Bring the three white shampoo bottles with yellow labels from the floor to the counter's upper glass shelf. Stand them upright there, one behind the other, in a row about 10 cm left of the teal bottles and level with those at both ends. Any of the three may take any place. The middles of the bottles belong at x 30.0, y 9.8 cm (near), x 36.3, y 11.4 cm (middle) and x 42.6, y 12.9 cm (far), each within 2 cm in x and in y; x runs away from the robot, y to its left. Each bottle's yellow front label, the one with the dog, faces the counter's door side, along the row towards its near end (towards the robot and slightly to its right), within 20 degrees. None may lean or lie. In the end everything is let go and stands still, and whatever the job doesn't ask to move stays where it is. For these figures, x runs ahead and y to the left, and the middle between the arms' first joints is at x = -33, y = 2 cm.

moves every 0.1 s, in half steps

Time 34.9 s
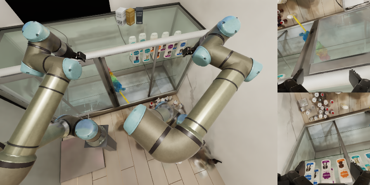C558 R584633402497588548400499496087 L405636394499589546400501497087

R499506506
R498526521496496501500
R495558540493492503500
R487594560487488505500
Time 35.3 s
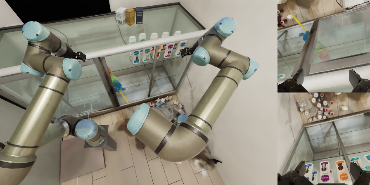C558 R583639407495589545400498493087 L405636394499589546400501497087

R472628575484484503500
R448658581480480502500
R423686578478478502500
R396710563476478501500
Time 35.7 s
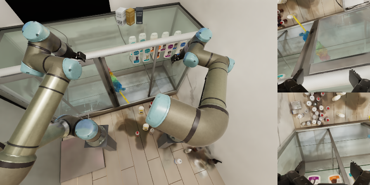C558 R573669421488594533402495481087 L405636394499589546400501497087

R373726541475476497500
R355736510477474494500
R347736477476472492500
R346730442478474490500
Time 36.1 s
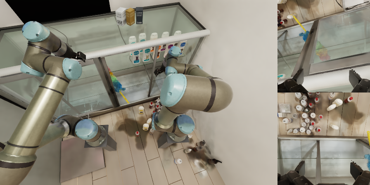C558 R546712421488598516406494466087 L405636394499589546400501497087

R355714414479474488500
R373692392483476487500
R396666382485478487500
R420638383487480486500
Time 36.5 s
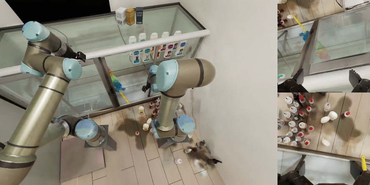C558 R524746402495600504412497453087 L405636394499589546400501497087

R443608395489484488500
R464578417494488491500
R480546447497492494500
R492520477
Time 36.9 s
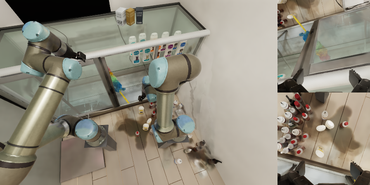C558 R517759389500600500416500446087 L405636394499589546400501497087

R499504494
hold
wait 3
R499506506500498500500
R494520522500490500500
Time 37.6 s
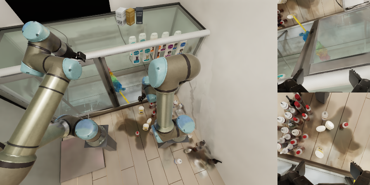C558 R517760389500600500416500445087 L405636394499589546400501497087

R488544545500480500500
R482570567500470500500
R481596579500462500500
R479620583500454500500
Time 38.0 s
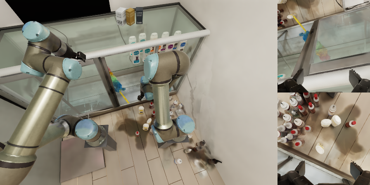C558 R514773401500600500429500430087 L405636394499589546400501497087

R481646581500450500500
R483668572500446500500
R487684560500446500500
R490692543500444500500
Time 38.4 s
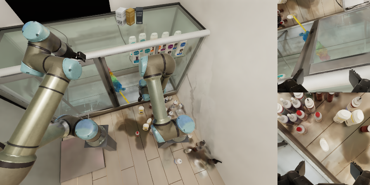C558 R511804413500600500457500410087 L405636394499589546400501497087

R494694523500448500500
R501686506498450500500
R505668493498456500500
R505642485500462500500
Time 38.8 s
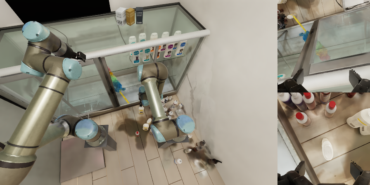C558 R511837415500600500486500401087 L405636394499589546400501497087

R505608483500472500500
R503568485500484500500
R501528494500494500500
R500508498
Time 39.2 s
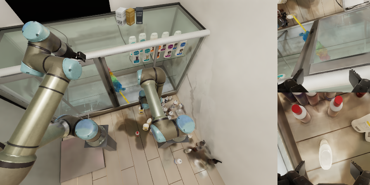C558 R512848413500600500496500400087 L405636394499589546400501497087

hold
hold
hold
R498514500500496500468
R498524500500494500468
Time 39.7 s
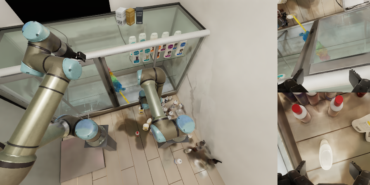C558 R512849413500600500497500400077 L405636394499589546400501497087

R498532500500492500471
R498532500500494500487
R498532502500494500500
R498532500
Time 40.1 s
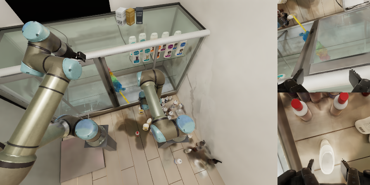C558 R512855413500600500501500400055 L405636394499589546400501497087

R500534500
R500534498
R500534498
R500532498
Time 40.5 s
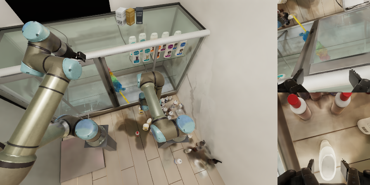C558 R512861413500600500502500400055 L405636394499589546400501497087

R500534500
R498532500
R500526500
R500514498
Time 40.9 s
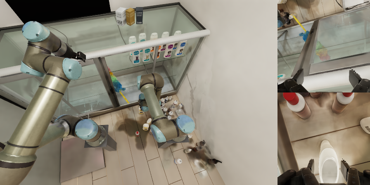C558 R512866413500600500502500400055 L405636394499589546400501497087

R500506498
R500502498500500500460
R500502498500500500460
R500502498500500500460
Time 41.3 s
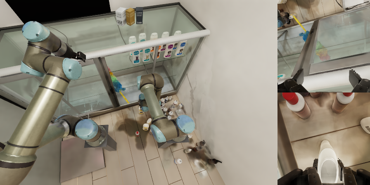C558 R512867413500600500502500400038 L405636394499589546400501497087

R500502498500500500461
R500502498500500500461
R500502498500500500462
R500490500
R500476500
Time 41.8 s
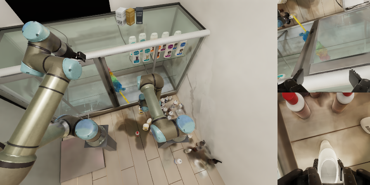C558 R512866413500600500501500400038 L405636394499589546400501497087

R500466500
R499462504
R499464504
R499462506
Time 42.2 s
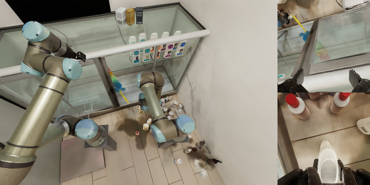C558 R512860412500600500501500400038 L405636394499589546400501497087

R499464506
R499464506
R499476504
R499486506
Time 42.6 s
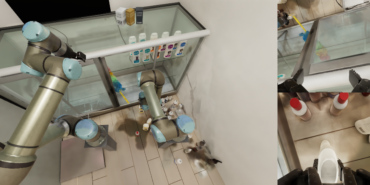C558 R512855413500600500501500400038 L405636394499589546400501497087

R499496504
R499496504
R499496504
R499498504
hold
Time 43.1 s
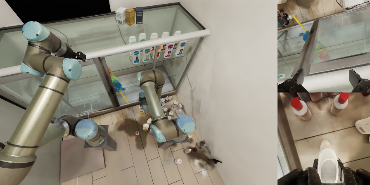C558 R512855413500600500501500400038 L405636394499589546400501497087

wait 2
R498490502
R495464507500504500490
R490426510500508500490
R484388511500512500490
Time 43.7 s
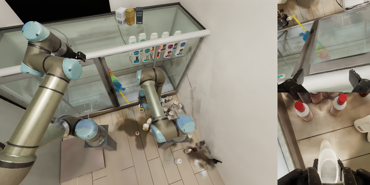C558 R511847414500600500498500400038 L405636394499589546400501497087

R481356506500516500490
R483332497500518500490
R486316480500522500490
R489310465500522500490
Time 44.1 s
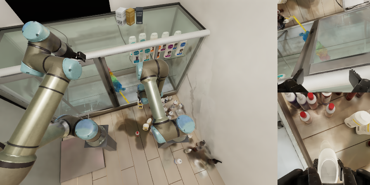C558 R508816413500600500486500401038 L405636394499589546400501497087

R494312446500524500490
R499322433500522500490
R505336420500522500490
R510358415500520500490
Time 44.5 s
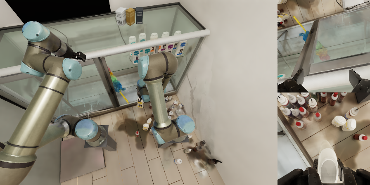C558 R508784401500600500472500404038 L405636394499589546400501497087

R512382414500520500490
R514410424500516500490
R513436439500512500490
R509462462500506500490
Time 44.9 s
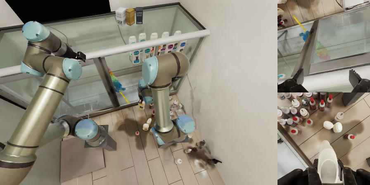C558 R510767388500600500463500407038 L405636394499589546400501497087

R504484481
R501498494
hold
hold
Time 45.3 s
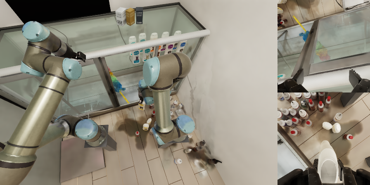C558 R510766386500600501462500407038 L405636394499589546400501497087

hold
R498498502
R491488516498504500490
R480474534498508500490
R468452555500510500490
R460434565500512500490
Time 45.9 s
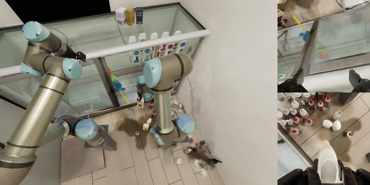C558 R506761393500600499458499409038 L405636394499589546400501497087

R453412574502516500490
R447392575500518500490
R445368574500520500490
R445348566500520500490
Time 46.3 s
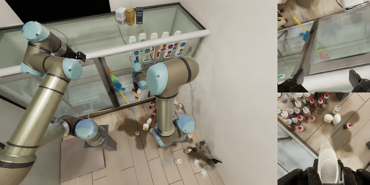C558 R497740406500600499448499415038 L405636394499589546400501497087

R447330555502522500490
R451318540502522500490
R458308524500522500490
R467308506500520500490
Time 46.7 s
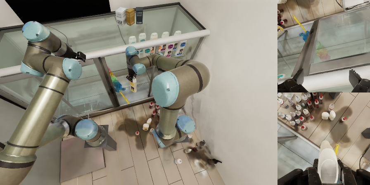C558 R488707413500600500436500423038 L405636394499589546400501497087

R476314490500518500490
R482328479502518500490
R491346473500516500490
R495372473500512500490
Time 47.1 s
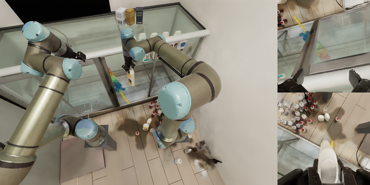C558 R485680410500600500429500430038 L405636394499589546400501497087

R499404476500508500490
R499442482
R500474492
R500492498
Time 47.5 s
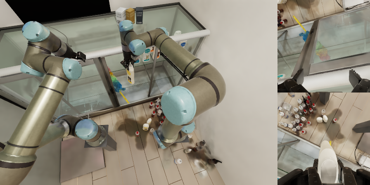C558 R485667407500600500427500432038 L405636394499589546400501497087

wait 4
L504502501
L514510510502506498500
L530520519505512493500
L548532527506520491500
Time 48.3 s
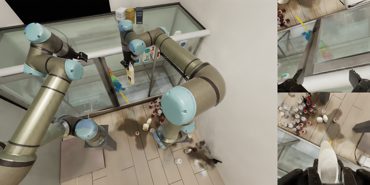C558 R485667407500600500427500432038 L408638396504588547400503502087

L563540531508524488500
L575548532510528488500
L583552531513534485500
L590554525517538482500
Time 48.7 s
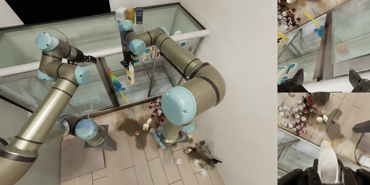C558 R485667407500600500427500432038 L422646402521583551403511522087

L595554518519542482500
L597554508521542484500
L597552496524544485500
L592548482525546483500
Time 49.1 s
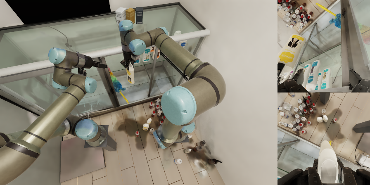C558 R485667407500600500427500432038 L438655403541574554412516545087

L586542469526546485500
L579538456528546484500
L571532446528542486500
L562528439528540486500
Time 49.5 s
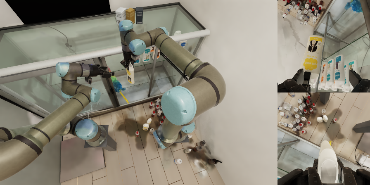C558 R485667407500600500427500432038 L454662395565558550433512573087

L551522437526536489500
L540518435524534489500
L533514439521528492500
L524512446519524492500
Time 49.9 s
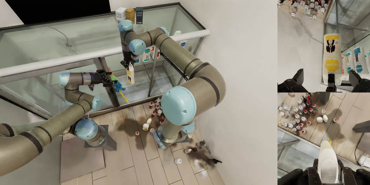C558 R485667407500600500427500432038 L461665383578546543450504587087

L516508458513516495500
L509506474509510496500
L504502489
hold
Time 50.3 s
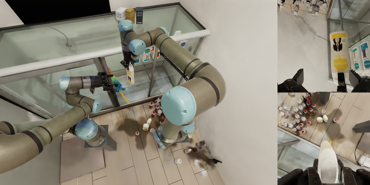C558 R485667407500600500427500432038 L463666379581542541455500590087

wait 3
L503500504
L507500513
L516500528502498498500
L524502542504498497500
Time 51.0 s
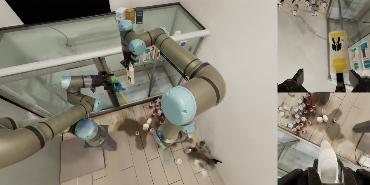C558 R485667407500600500427500432038 L465666382581541541455500589087

L533506553505496495500
L538508562505496495500
L543514565507494493500
L550520568507494493500
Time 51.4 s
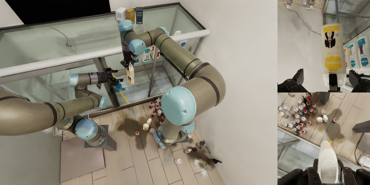C558 R485667407500600500427500432038 L472668393581537545452498588087

L553528565506494491500
L555534563506496489500
L551540555506496489500
L550544547506496489500
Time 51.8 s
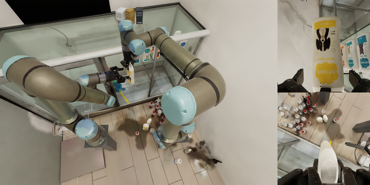C558 R485667407500600500427500432038 L481675404582529549450498586087

L546544538506494489500
L540544529504496487500
L534540520504496489500
L527536515502498491500
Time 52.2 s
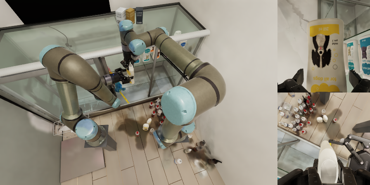C558 R485667407500600500427500432038 L488683409583522552447499585087

L520528508503498493500
L511516506
L506506501
hold
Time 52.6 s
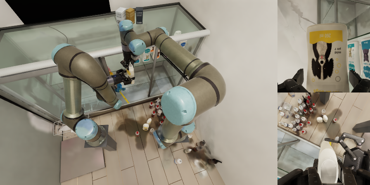C558 R485667407500600500427500432038 L490686410583519553447499584087

hold
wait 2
L500500500500500498460
L500498500500500498460
L500498500500500500460
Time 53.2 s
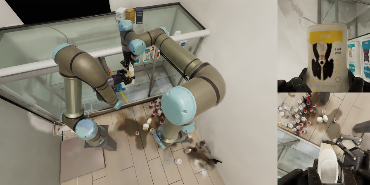C558 R485667407501600500427500432038 L490686410583519553446500584073

L500498500500500500460
L500498500500500500460
L500498500500500500460
L500500500500500500460
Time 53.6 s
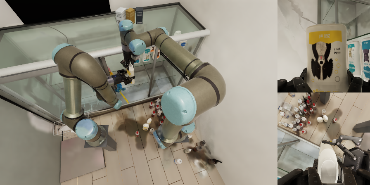C558 R485666407501600500427500432038 L490686410583519553446500584070

hold
hold
hold
hold
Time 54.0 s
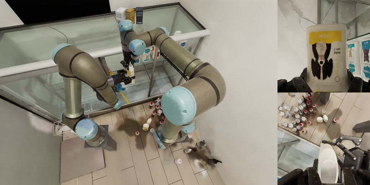C558 R485666407501600500427500432038 L490686410583519553446500584070

R500500500500502502518
R500498500500502500518
R500486500500502500518
R502476500500500498511
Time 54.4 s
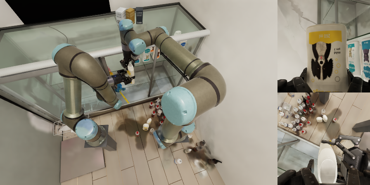C558 R485665407500600500426500433056 L490686410583519553446500584070

R502470500
R502468500
R502466502
R500466502
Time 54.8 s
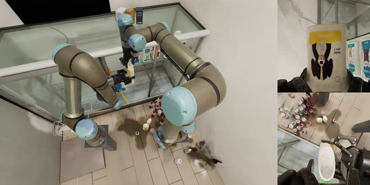C558 R485660406500600499426500433056 L490686410583519553446500584070

R500466502
R502470502
R502484500
R502494500
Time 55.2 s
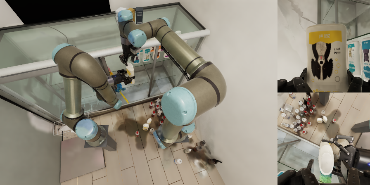C558 R485655407500600500426500433056 L490686410583519553446500584070

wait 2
L499500506500498500490
L497502525500490500490
L490506553498478502490
L484510576498466502490
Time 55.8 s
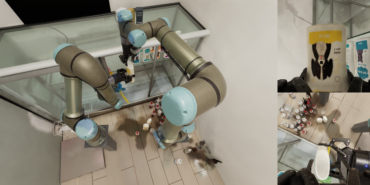C558 R485655407500600500426500433056 L489686416578520560439500579070

L477510592498458502490
L468508598498452500490
L460506597498450500490
L454504590500448500490
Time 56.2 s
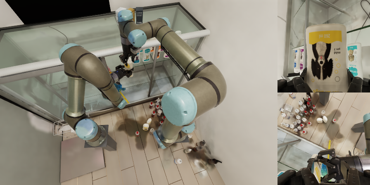C558 R485655407500600500426500433056 L483688434556521580418500558070

L454500578502450500490
L453498564502454500490
L457496549502460500490
L466496535502470500490
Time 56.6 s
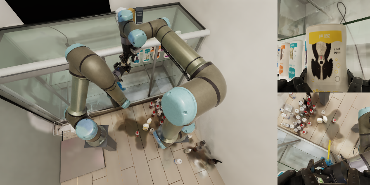C558 R485655407500600500426500433056 L474687445532520593405500532070

L479498520502482500490
L491500508500492500490
hold
hold
